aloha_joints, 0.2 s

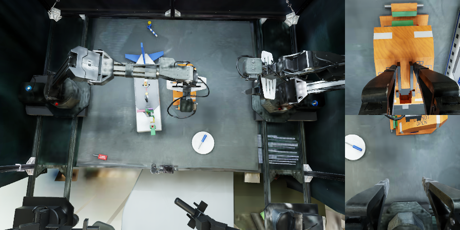R joints 1 -50 41 -1 70 3, -3 -262 256, 0 48 -88, 100 0 0, 51. L joints 0 40 -31 6 82 87, 33 -64 100, 9 0 -100, -3 100 -1, 24. Camera -248 -16 963, 18 0 -98, 3 -100 0
[0.004, 0.693, -0.548, 0.098, 1.423, 1.521, 0.38, 0.018, -0.877, 0.712, -0.014, 1.215, 0.045, 0.79]

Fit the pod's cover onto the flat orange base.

[0.006, 0.681, -0.539, 0.097, 1.424, 1.531, 0.00, 0.018, -0.877, 0.712, -0.014, 1.215, 0.045, 0.79]
